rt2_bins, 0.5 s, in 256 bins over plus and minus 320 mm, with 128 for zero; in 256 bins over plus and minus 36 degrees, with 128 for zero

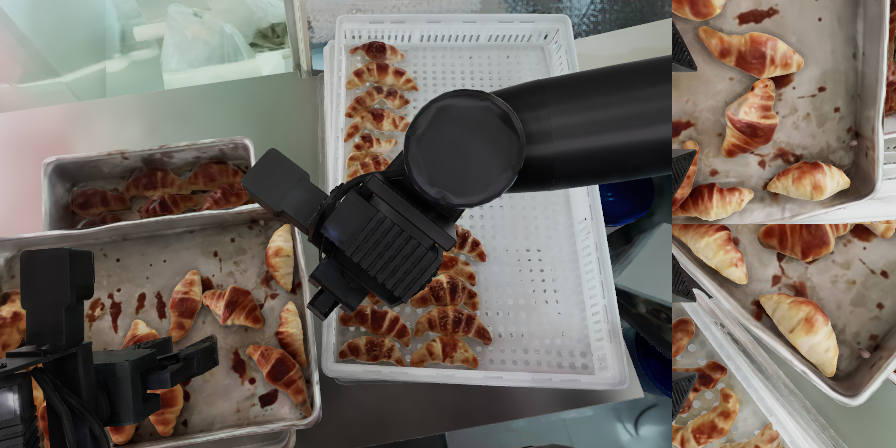R 313 19 321, 10 10 -99, 71 -70 0, 48. L 251 200 335, 33 -27 -90, -10 -96 25, 52. Camera 165 36 921, 36 -3 -93, -10 -100 0

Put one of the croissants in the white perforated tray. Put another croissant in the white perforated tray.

0 101 158 125 130 128 133 139 103 164 122 137 141 139 122
